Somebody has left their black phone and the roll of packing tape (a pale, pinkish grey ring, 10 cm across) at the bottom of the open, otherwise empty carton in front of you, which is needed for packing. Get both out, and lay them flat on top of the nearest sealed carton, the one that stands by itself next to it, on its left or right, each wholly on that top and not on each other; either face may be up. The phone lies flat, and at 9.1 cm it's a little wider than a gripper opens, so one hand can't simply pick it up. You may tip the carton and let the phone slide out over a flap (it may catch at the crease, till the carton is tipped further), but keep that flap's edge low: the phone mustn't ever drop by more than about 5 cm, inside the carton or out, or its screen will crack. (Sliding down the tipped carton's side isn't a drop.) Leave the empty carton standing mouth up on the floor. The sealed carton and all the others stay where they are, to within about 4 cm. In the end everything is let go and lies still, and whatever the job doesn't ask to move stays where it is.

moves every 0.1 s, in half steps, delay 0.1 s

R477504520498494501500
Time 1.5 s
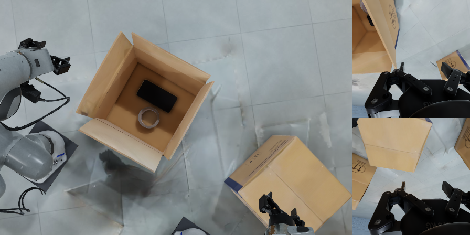C587 R593795195530587539418502557088e493754082 L414798316525588540417498555087e342755184

R454506537494490501500
R438508550492488502500
R466502530494494501500
R468502529496494502495
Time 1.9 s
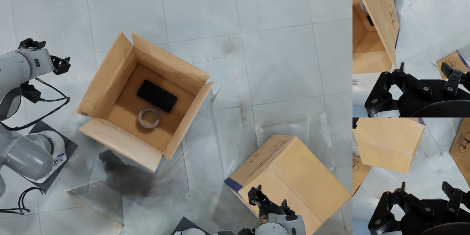C587 R585796202527589538414504551088e496752081 L414798316525588540417498555087e342755184

R458504535494490501495
R438506550492486502500
R465502531496494502500
R470502528496494502500
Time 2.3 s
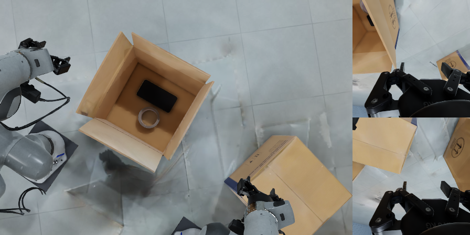C587 R576797209523590536411505545082e500749082 L414798316525588540417498555087e342755184

R457506533494490501500
R438508550492488502500
R465502533496494500500
R470502528496494500495
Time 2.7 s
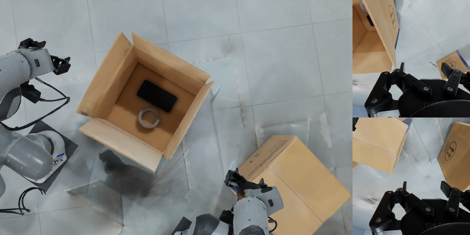C587 R567798216520592534408506539082e503746085 L414798316525588540417498555087e342755184

R457504533494490501495
R438506550492486502500
R465502533495494503500
R468502529496494502500
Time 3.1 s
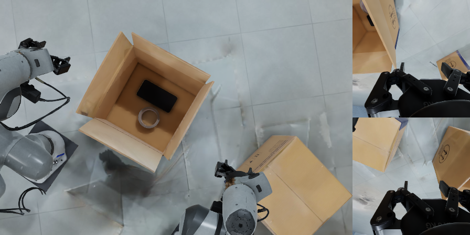C587 R558799223517593531405507532077e507741089 L414798316525588540417498555087e342755184

R457504533494490501500
R437508548492488502500
R465504533495494503500
R468502529496492502495
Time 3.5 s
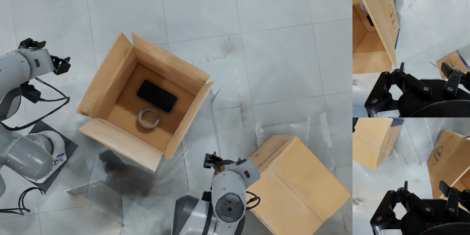C587 R549801231514595528403507525077e510737095 L414798316525588540417498555087e342755184

R457502533496490500495
R437508548492488502500
R465504533494494501500
R469502531495494503500
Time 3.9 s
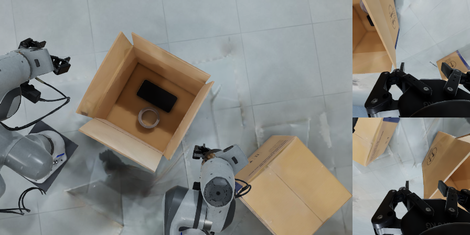C587 R540802238512596526402507518072e513733102 L414798316525588540417498555087e342755184

R457502533494490501500
R437508548492486502500
R465504533496494500500
R470502528496494500496
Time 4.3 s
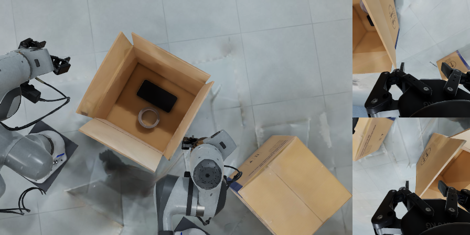C587 R531803245509597522401507511072e515730110 L414798316525588540417498555087e342755184

R458502532494490501500
R440506549492488502500
R466504534494494501500
R470502528495492498500
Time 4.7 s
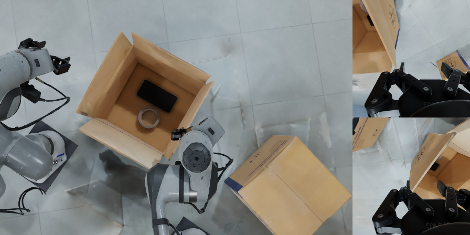C587 R523804252506598519400506504068e518728120 L414798316525588540417498555087e342755184

R457502533495490498500
R440506549492488502500
R468506533494494501500
R471500530496494500495
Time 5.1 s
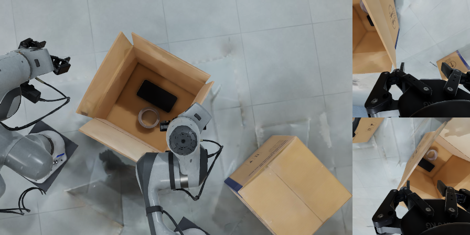C587 R514806259505599515400505497068e520727129 L414798316525588540417498555087e342755184

R457500533496490500495
R436506546492486502500
R468506533494494501500
R471502530496494500500
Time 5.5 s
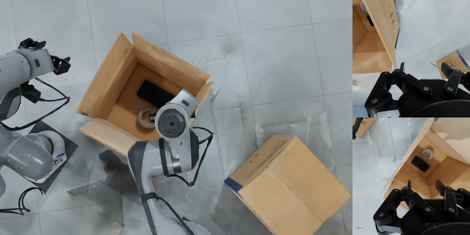C587 R505807266503599512401504489063e523727140 L414798316525588540417498555087e342755184

R457500533495490498500
R439506547491488500500
R467506536494494501500
R472502532496494500495
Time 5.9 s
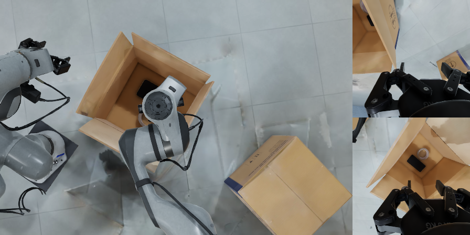C587 R496808273502600508402503483063e525729152 L414798316525588540417498555087e342755184

R456498531496490500495
R442506543493488499500
R467506536494494501500
R479500525496494500500
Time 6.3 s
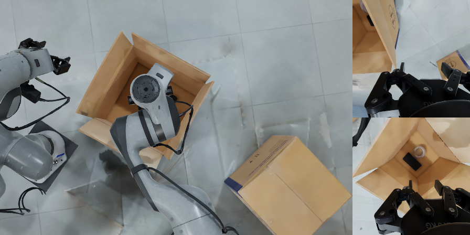C587 R488809280501600504403502476058e526733163 L414798316525588540417498555087e342755184

R474494519497494499500
R470502521497494499500
R479506521496496500500
R488500516
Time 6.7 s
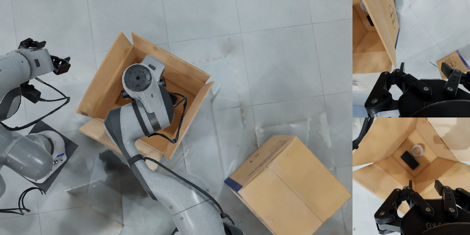C587 R483810284500600502404501472058e526737171 L414798316525588540417498555087e342755184

R485496510497496499500
R485500510
R488502511
R491500512500498500500
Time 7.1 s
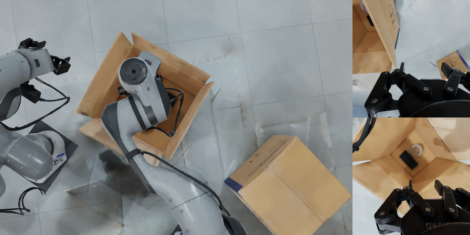C587 R480810287500600500405500470058e526739175 L414798316525588540417498555087e342755184

R489500508
R493500504
R497500504
hold
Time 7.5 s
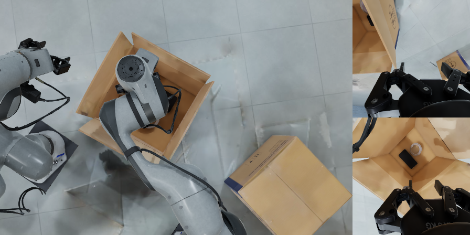C587 R478810288500600500405500469058e525741177 L414798316525588540417498555087e342755184

hold
hold
hold
R496528493493504499500
R492558486488508500500
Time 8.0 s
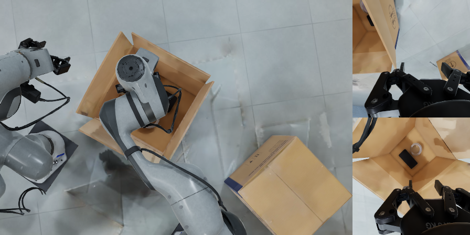C587 R478811288500600500405500470058e525741178 L414798316525588540417498555087e342755184

R489576488488510500500
R493544495496506500500
R495538491495504498500
R494550485490508499500
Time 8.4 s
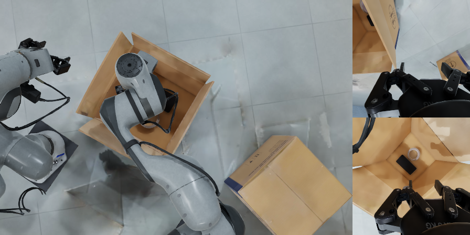C587 R477822286501600493403499475058e525744182 L414798316525588540417498555087e342755184

R490576482487510498500
R493548495494506501500
R494538494496506500500
R493546488492508498500
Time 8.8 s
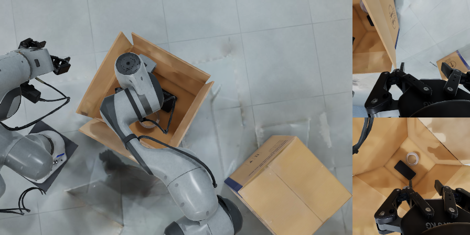C587 R475834283501599486402498480058e524747185 L414798316525588540417498555087e342755184

R489574481487510498500
R492550493493506499500
R495538496496506500500
R494546489493508499500
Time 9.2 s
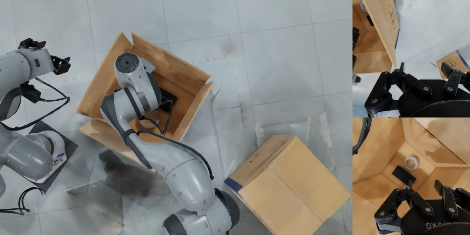C587 R474845281501598480401498486058e524751189 L414798316525588540417498555087e342755184

R489574483488510500500
R493550495493506499500
R494538494493506499500
R493542488490510499500
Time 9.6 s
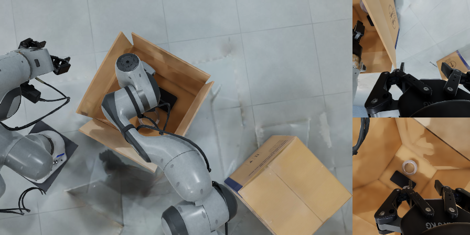C587 R472856278501596473400498491058e523756194 L414798316525588540417498555087e342755184

R489574483488510500500
R493552495494506501500
R494538494496506500500
R494542489493508499500
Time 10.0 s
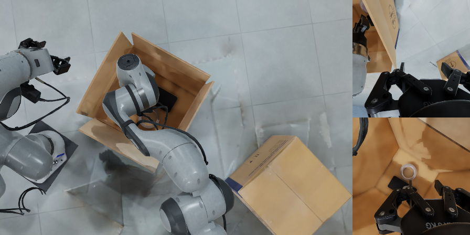C587 R471868276500594467400499497058e522762198 L414798316525588540417498555087e342755184

R491572484490508499500
R493552495493506499500
R495540496
R500542491497504499500
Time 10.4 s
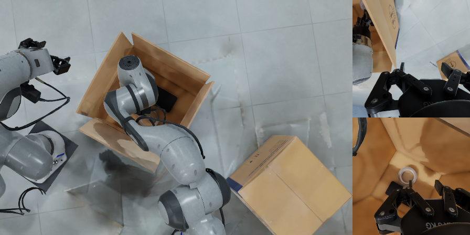C587 R470879273499593462400500502058e521768201 L414798316525588540417498555087e342755184

R499572482495506498500
R498552492
R500540496
R502544492500500500500
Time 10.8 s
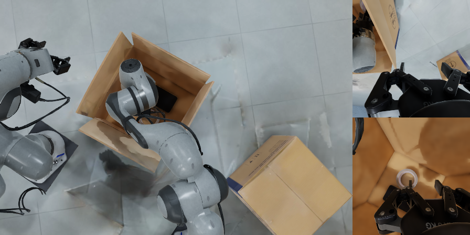C587 R469890271499591460400500504058e520773204 L414798316525588540417498555087e342755184

R506568485
R502554492
R503530496
R504522495
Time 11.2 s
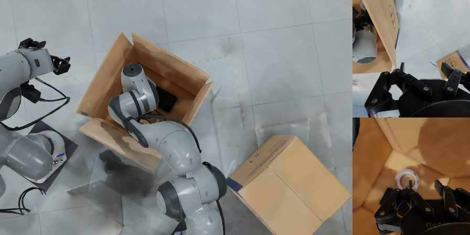C587 R470900268499591459400501504058e519777205 L414798316525588540417498555087e342755184

R505534493
R504534495
R502520499
R502512499
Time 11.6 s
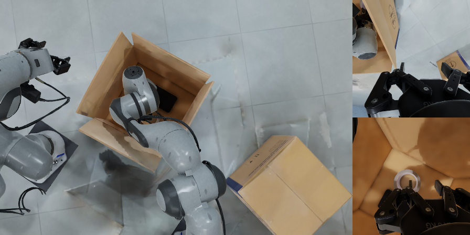C587 R471906267499591459400501504058e519779206 L414798316525588540417498555087e342755184

R502514499
R504516498
R502516499
R501514497
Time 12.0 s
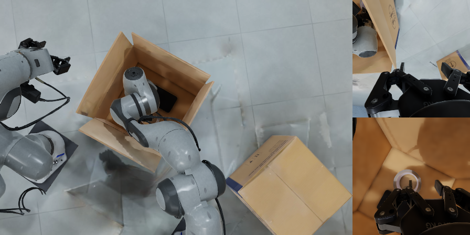C587 R471909267499591459400501504058e519780207 L414798316525588540417498555087e342755184

R502508499
hold
hold
hold
